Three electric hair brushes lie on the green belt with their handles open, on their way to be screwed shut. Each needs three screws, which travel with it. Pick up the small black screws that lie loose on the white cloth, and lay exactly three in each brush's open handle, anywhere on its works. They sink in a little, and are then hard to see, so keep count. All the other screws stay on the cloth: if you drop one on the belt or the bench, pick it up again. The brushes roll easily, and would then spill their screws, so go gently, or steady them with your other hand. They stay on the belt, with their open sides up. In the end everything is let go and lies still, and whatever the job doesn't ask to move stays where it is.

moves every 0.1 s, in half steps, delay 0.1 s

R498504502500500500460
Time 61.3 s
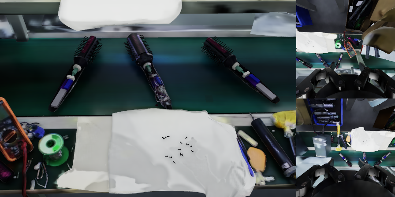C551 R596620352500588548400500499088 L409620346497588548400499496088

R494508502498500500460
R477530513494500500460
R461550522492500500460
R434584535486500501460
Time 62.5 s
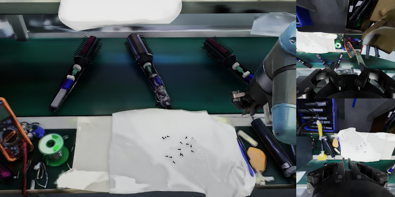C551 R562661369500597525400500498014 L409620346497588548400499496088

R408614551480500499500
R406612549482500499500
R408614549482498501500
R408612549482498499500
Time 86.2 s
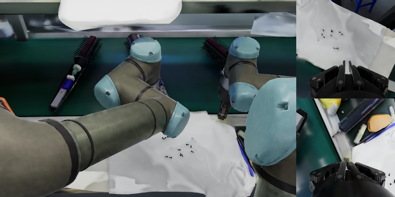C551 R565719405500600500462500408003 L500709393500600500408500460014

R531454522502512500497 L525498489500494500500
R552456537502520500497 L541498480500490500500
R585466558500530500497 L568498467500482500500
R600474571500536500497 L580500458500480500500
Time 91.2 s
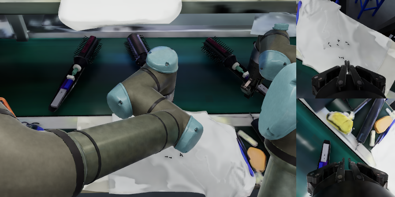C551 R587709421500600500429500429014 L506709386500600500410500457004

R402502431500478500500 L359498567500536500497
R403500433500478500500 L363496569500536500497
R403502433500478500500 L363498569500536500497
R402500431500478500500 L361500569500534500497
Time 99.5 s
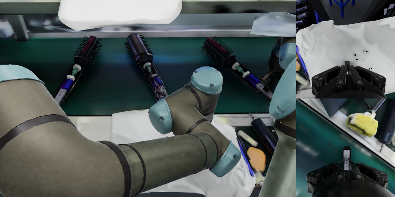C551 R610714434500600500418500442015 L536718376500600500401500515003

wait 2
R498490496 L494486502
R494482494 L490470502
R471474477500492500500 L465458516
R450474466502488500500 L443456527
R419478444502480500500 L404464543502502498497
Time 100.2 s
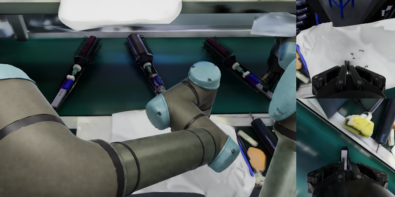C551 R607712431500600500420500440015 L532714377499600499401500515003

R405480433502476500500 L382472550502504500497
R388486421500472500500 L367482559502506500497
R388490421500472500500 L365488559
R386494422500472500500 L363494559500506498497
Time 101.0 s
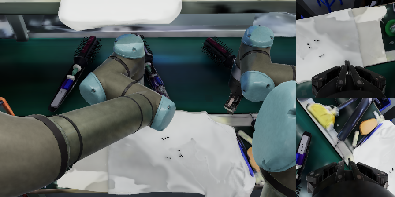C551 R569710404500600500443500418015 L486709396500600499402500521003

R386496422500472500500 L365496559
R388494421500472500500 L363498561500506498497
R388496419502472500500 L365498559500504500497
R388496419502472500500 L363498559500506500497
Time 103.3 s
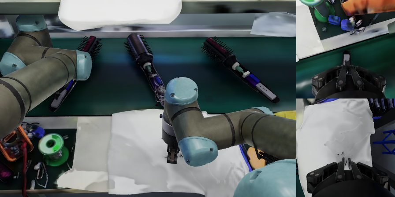C551 R520717366500600500485500401015 L422713423500600500404500527003

R502506500500500500485 L500506500500500500511
R502502500500500500486 L500502500500500500511
hold
hold
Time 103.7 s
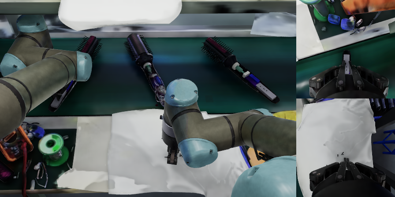C551 R520718366500600500485500401003 L422714424500600500404500527014

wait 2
R500486504500502500497 L504488498
R498470508 L506474498
R496458540500516500497 L522466491
R491458569502526500497 L535464486
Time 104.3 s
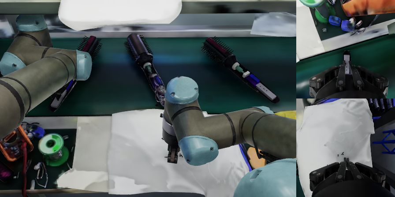C551 R520714367500600500483500401003 L423711423500600500404500527014

R488466613502544500497 L557472475
R485474633500552500497 L567476469
R484484653500558500497 L578486464500500500540
R484492653500558500497 L578490464500500500540
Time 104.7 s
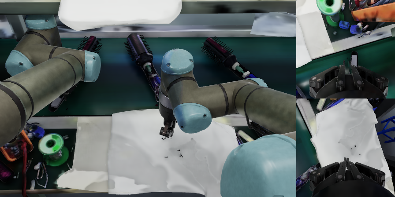C551 R518709390500600500454500411003 L434707418500600500404500527015

R484500655500560500497 L578494462500500500540
R486500657500560500497 L578494462500500500540
R485506651500558500497 L576496464500500500540
R485510647500556500497 L576496466500500500537
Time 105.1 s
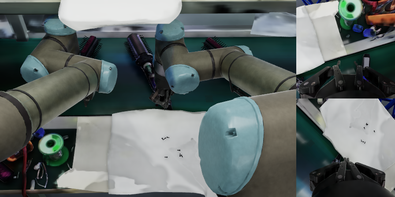C551 R515709415500600500428500431003 L446707411500600499404500527057

R488516619500548500497 L561496473502500500525
R489516597500538500497 L549496478502500500513
R495514552500520500497 L527498487
R497510530502510500497 L518498493
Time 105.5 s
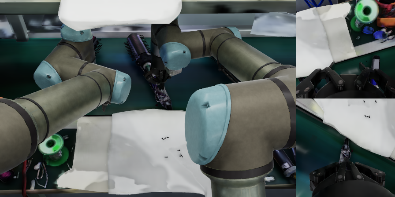C551 R513712435500600500411500454003 L456707407499600500404499527087

R500506506 L506496498
R498502504 L504496500
L504496500
L504498500
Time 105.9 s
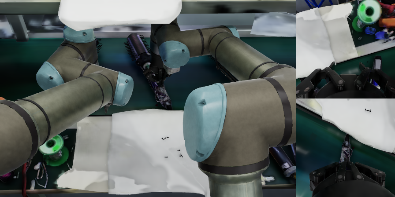C551 R512713437500600501410500456003 L457707406499600500404499527087

L502498500
hold
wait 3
R502504500500504500497
R504508498498508500497
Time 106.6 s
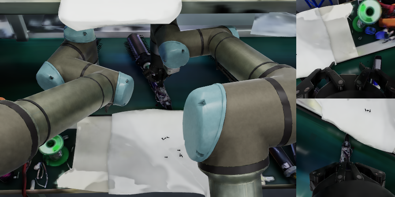C551 R512713437500600500410500456003 L458707406499600500404499527087

R506516498498510500497
R508522496500510500497
R506518498500508500497
R504516498
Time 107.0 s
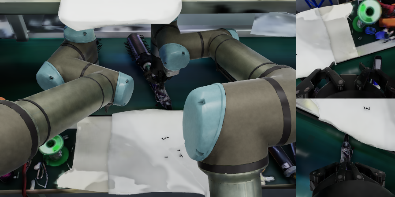C551 R513716437500600500408500461003 L458707406499600500404499527087

R502506502500502500514
R502504502500500500511
R502500500500500500511
hold
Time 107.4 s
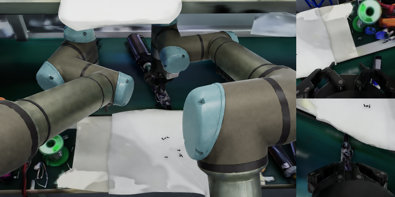C551 R513718436500600500407500463014 L458707406499600500404499527087

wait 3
R500484498
R500468492502498500500
R500458462500486500500
R499460436500476500500
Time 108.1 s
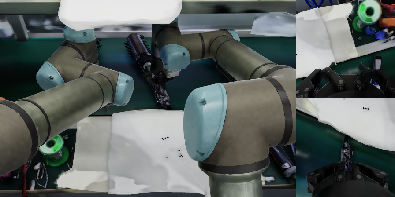C551 R514715435500600500408500462014 L458707406499600500404499527087

R495470396500462500500
R494476374502454502500
R495486354500448502500
R495490354500448500500
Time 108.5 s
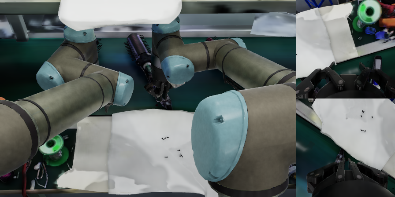C551 R513710417500600500419500441014 L458707406499600500404499527087

R495496354500448500500
R495498354502446500500
R497504358500448500500
R495508362500448500500
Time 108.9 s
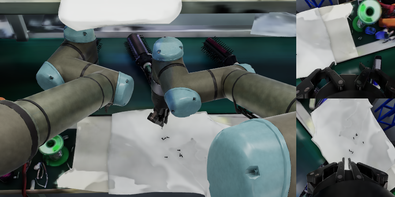C551 R513710390500600500443500418014 L458707406499600500404499527087

R496512388500458500500
R496512410500466500500
R496510450500482500500
R499508472500490500500
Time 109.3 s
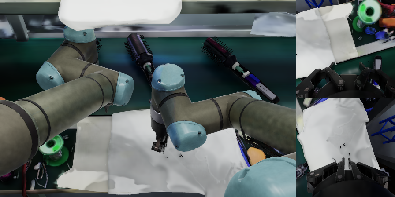C551 R512712371500600500466500406014 L458707406499600500404499527087

R500504492
R500502494
R498498498
hold
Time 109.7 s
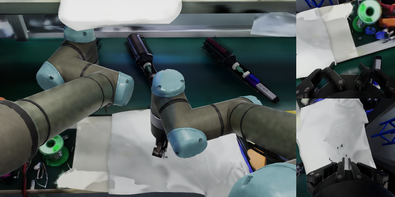C551 R512713368500600500468500405014 L458707406499600500404499527087

R506504498
R516510493
R522520493
R520524493
R512524497
R506522496
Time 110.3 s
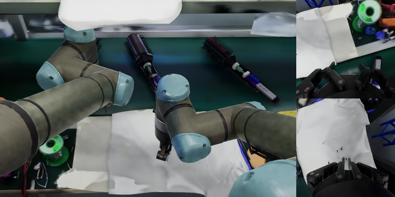C551 R515716367500600500468500405014 L458707406499600500404499527087

R502514498500500500486
R500508498500500500486
R500504500500500500486
hold
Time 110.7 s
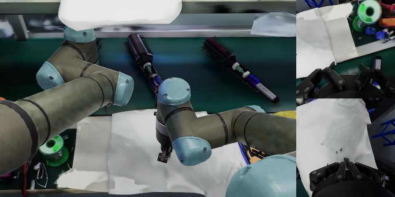C551 R516718367500600500468500405003 L458707406499600500404499527087

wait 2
R500484504500502500497
R500468508500504500497
R500458538500514500497
R499460566500524500497
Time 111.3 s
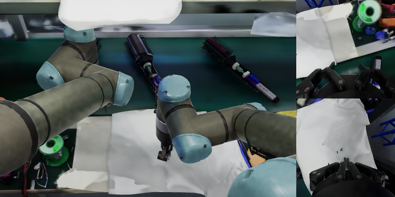C551 R516715368500600500467500406003 L458707406499600500404499527087

R497468606500538500497
R496476626500546500497
R497486644500552500497
R497492646500554500497
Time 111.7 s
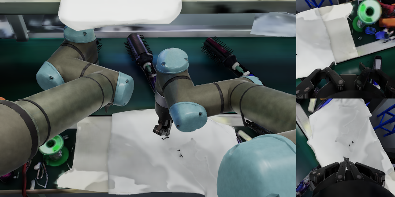C551 R515709390500600500442500418003 L458707406499600500404499527087

R497500646500554500497
R497502646500554500497
R497508642500552500497
R497510640500550500497
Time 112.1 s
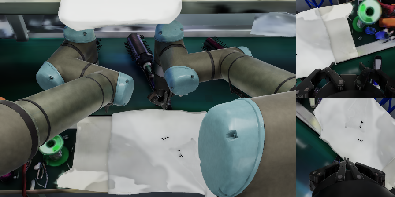C551 R515709417500600500418500443003 L458707406499600500404499527087

R498516612500540500497
R498518590500532500497
R500516548500518500497
R499512528500510500497
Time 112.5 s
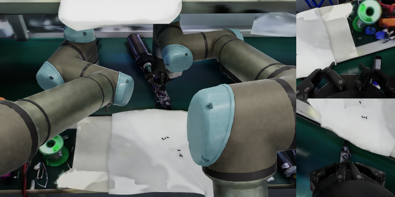C551 R514712433500600500408500460003 L458707406499600500404499527087

R500506508
R500502506
hold
hold
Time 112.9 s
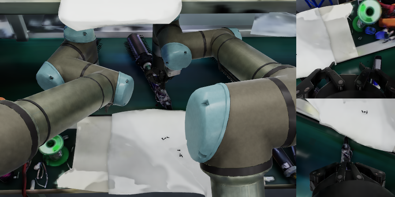C551 R514713435500600500407500463003 L458707406499600500404499527087

hold
R502504500
R502508500
R500516500
R500522498
R500522498
R500518498
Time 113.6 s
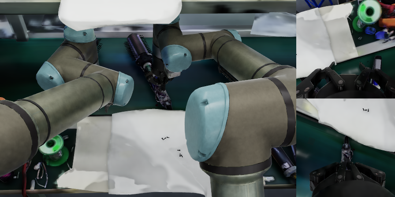C551 R514716435500600500407500463003 L458707406499600500404499527087

R500512498500500500514
R500508498500500500511
R500504498500500500511
hold
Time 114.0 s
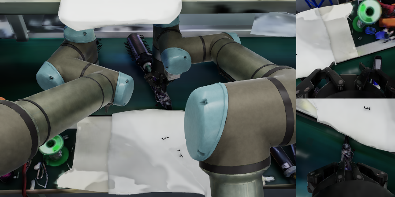C551 R514717435500600500407500463014 L458707406499600500404499527087

hold
hold
hold
R502486494
